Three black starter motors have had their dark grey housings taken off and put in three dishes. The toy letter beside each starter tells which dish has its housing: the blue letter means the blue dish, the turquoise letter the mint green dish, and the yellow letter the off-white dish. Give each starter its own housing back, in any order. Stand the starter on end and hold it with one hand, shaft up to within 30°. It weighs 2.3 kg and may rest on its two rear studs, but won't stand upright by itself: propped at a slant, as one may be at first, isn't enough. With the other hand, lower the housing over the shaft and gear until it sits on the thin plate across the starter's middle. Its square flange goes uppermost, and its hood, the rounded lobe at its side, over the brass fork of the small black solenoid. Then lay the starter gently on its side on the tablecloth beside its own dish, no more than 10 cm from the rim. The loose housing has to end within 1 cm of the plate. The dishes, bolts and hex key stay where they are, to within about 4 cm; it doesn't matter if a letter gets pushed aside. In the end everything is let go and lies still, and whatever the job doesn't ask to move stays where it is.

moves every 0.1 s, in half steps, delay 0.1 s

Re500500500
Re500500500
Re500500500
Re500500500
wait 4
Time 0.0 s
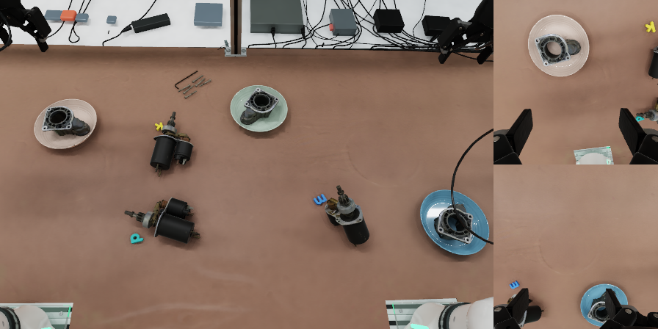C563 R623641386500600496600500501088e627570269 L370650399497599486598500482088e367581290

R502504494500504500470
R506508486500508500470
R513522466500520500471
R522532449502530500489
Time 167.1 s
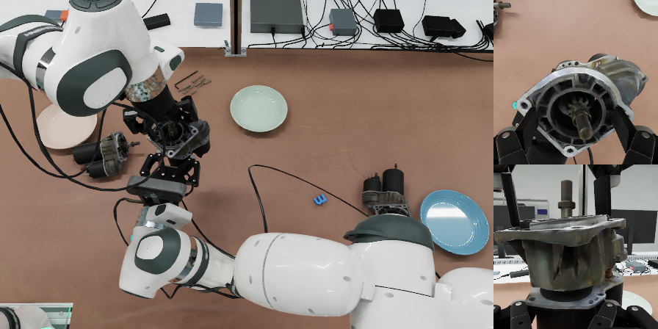C563 R460681354516501599599500484063e551622259 L459662348511599504598489518079e377569255

L494498504506500508490
L494498504506500508490
L494498504504500506490
L494500502
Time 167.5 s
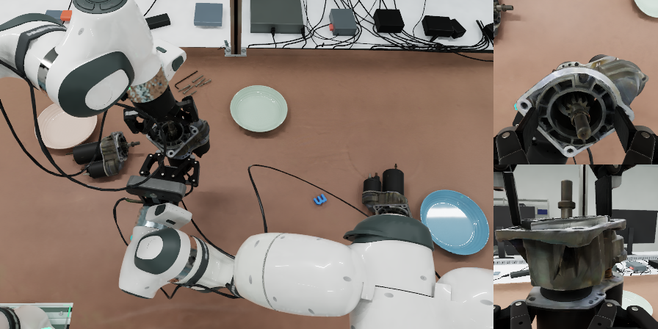C563 R460681354516501599599500484063e551622259 L459662348509599505598490518079e377569255

L494500502
L496502502
L496502502
hold
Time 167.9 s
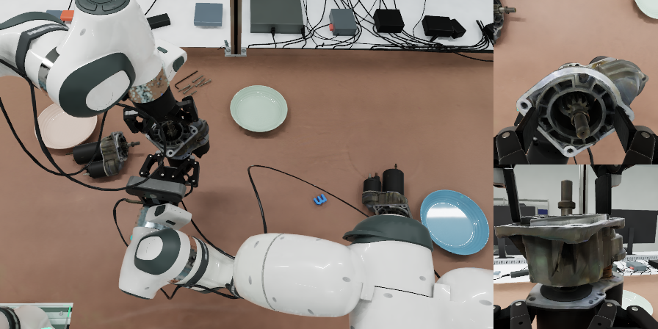C563 R460681354515501599599500485063e551622259 L459662349508600506598491518079e377569255

R500496500
R500496500
R502496500
L498502502498500502490
L500504500496500506490
L502512502494502510490
L506518502492502514490
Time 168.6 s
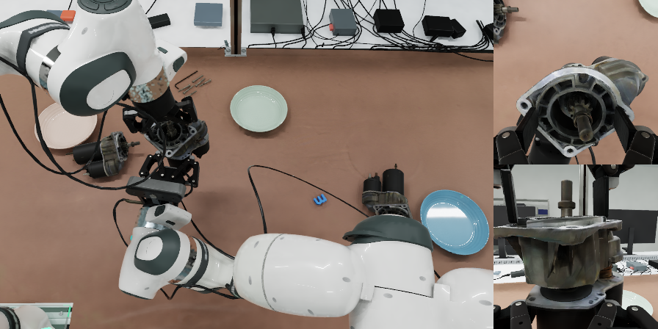C563 R460681354515501599599500485063e551622259 L458662349506600505598493518079e377569256

L508526502494502514490
L510532502494500512490
L510528502496500508490
L508524500496500506490
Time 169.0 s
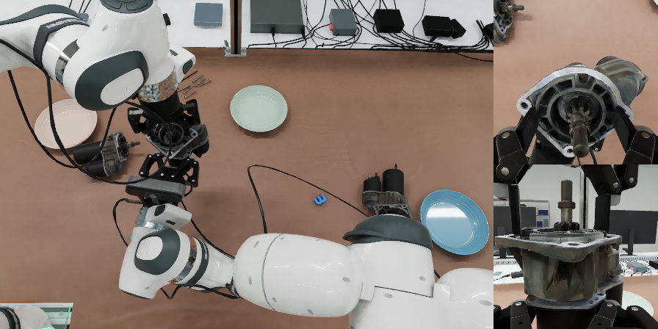C563 R460681354515500599599500485063e551622259 L458665349500600502598500518079e380570261

L506514496
R502494500 L504512496
R500492500 L504510496500502500514
R500492500 L504508496500502500510
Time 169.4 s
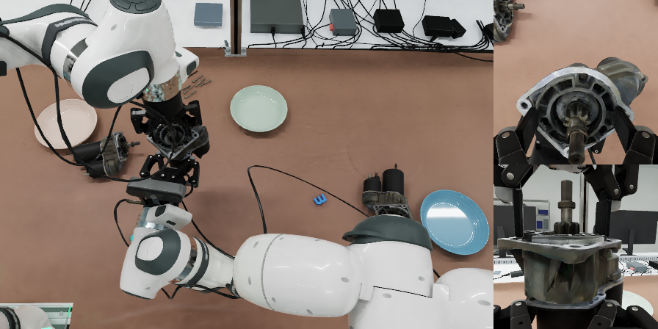C563 R460682354515500599599499485063e551622259 L459666350498600500598502519079e381571263

R500492500 L504508496500502500510
R500492500 L504508496500502500505
R500492500 L504510494
R500492500 L504510494
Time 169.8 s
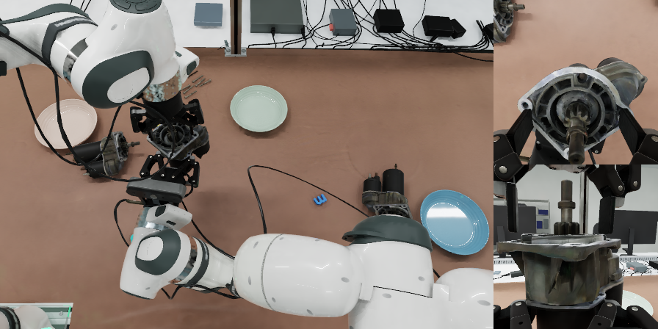C563 R460682354515500599599499485063e551622259 L459666350498600501598502518088e381571263

R500492500 L504508496
R500492500 L502506496
R500492500
R500492500
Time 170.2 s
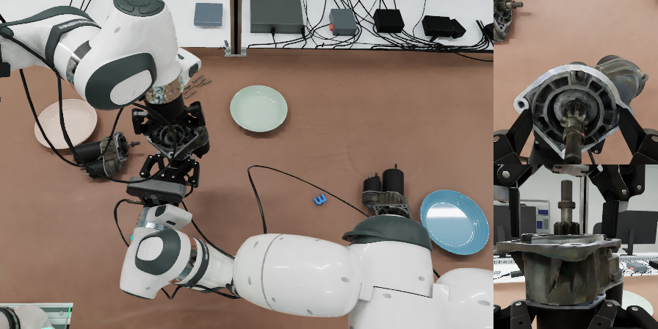C563 R460682354515500599599499485063e551622259 L459667349498600500598502518088e381571263

R500492500
R500492500
R500492500
R500492500 L498490498
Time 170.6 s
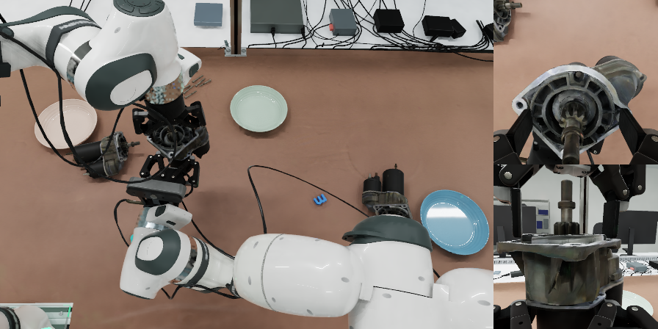C563 R460682354515500599599499485063e551622259 L460668349498600500598502518088e381571263

R500492500 L498476498
R500492500 L498442500
R500492500 L498410500
R500492500 L492384498
R500492500 L486372496
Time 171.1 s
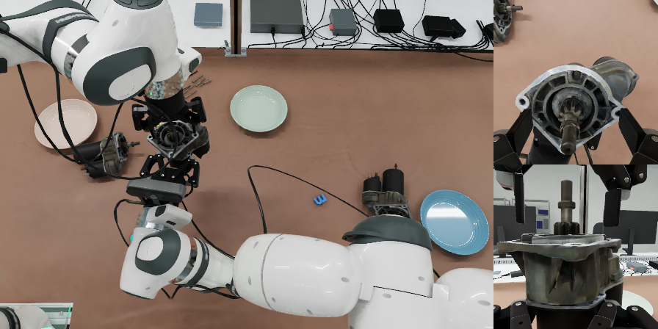C563 R460682354515500599599499485063e551622259 L460663350498600501598501518088e381571263

R500492500 L462394499498494500500
R500492500 L438422502496492500500
R500492500 L396454509496486500500
R500492500 L366474512494482498500
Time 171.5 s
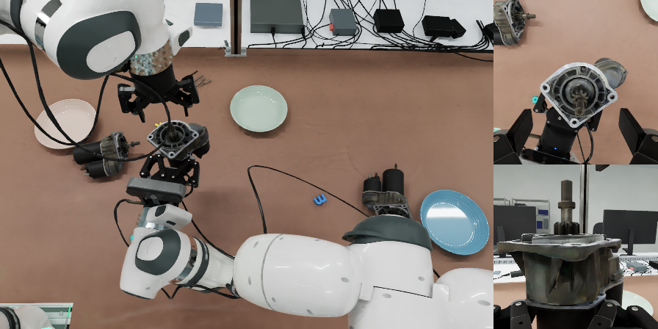C563 R460682354515500599599499485063e551622259 L456649351498600503598502521088e379570259

R508492504498502500490 L338486511494478496500
R516494508496502500490 L322492503494478494500
R537498519488504500490 L334492493494478492500
R559500532480506497490 L354490488494480490500
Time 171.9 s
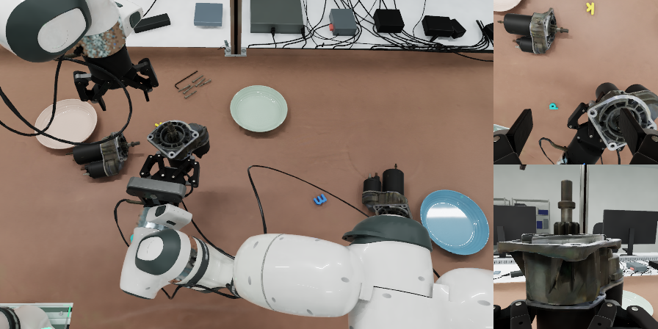C563 R460682354515500599599499485063e551622260 L433647358495600502594504533088e374568255

R593506551468510497490 L390490483496486490500
R620506564456512497490 L419492482496490488500
R642508570448514496490 L449494480496494488500
R652506569444514498490 L468496483496496488500
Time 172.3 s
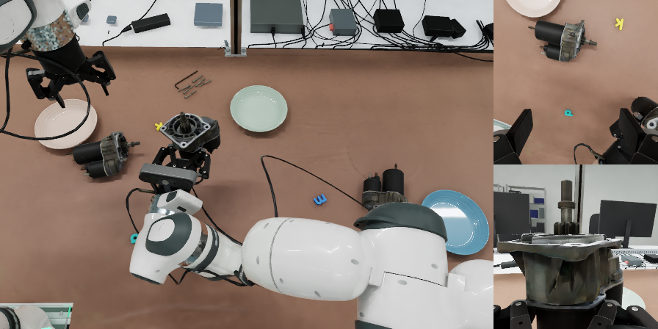C563 R469684362518510598598495482063e555616264 L413647359495600501591504542088e369567249

R654506563444514498490 L489494482496498488500
R650508553444514500490 L501494482498500488500
R641510544444512500490 L509492482498502488500
R631510538444512502490 L509492482498502488500
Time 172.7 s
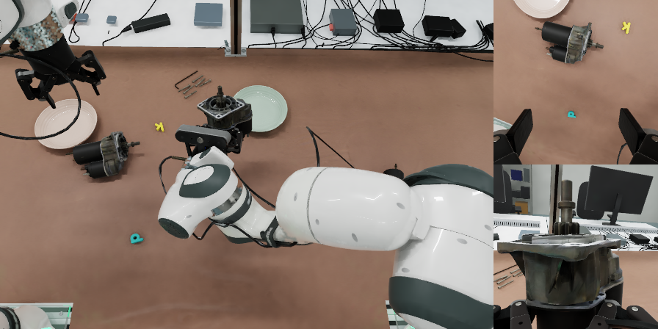C563 R491688378526531591596487477063e565603272 L409647360495600501590504544088e368567248

R623510538444510504490 L509492482498502488500
R617506538446510506490 L509492482498502488500
R611502541448510508490 L504492484498502492500
R609498543450510508490 L500494488
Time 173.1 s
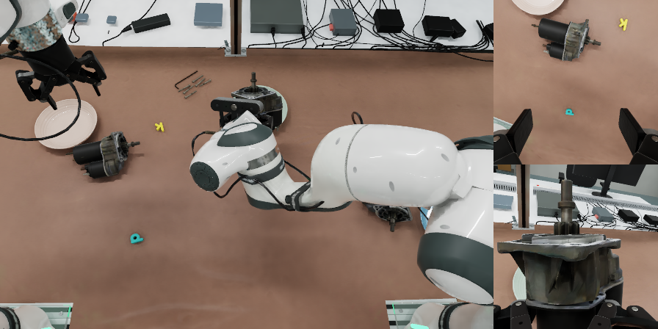C563 R512693390534551579594477475063e575596280 L410647358498600500590501543088e368567247

R603496545450510510490 L500496494
R599494547452510511490
R595494549452510513490
R590492553454512513490
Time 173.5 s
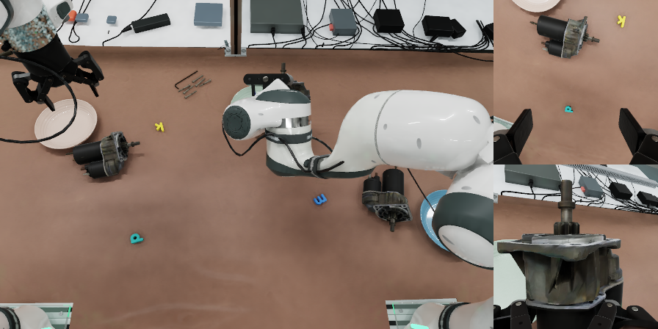C563 R534698401541566563591467475063e583594288 L410646357500600500590500543088e367567245

R574496552456512515490
R560498554460510515490
R531516543462510515490
R505536530463510517490
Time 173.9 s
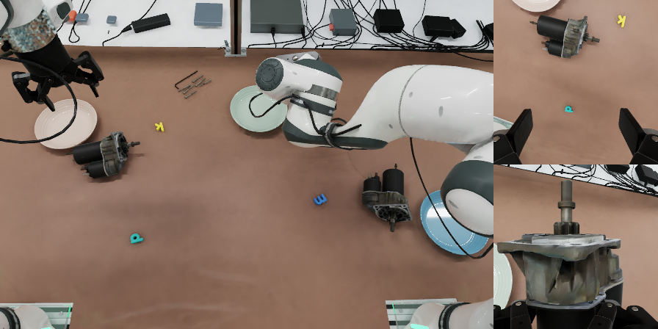C563 R555702409546577544589459479063e590595296 L410646357500600500590500543088e367567245

R474556513465508517490
R452570503467508519490
R442566496471508519490
R440556494475508521490
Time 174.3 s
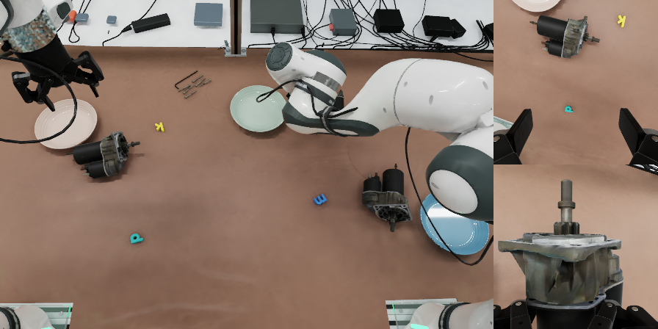C563 R562712411548583529587454485063e590602303 L410646357500600500590500543088e367567245

R444532498481508519490
R450510500485508520490
R456488501491510520490
R458476501493510520490
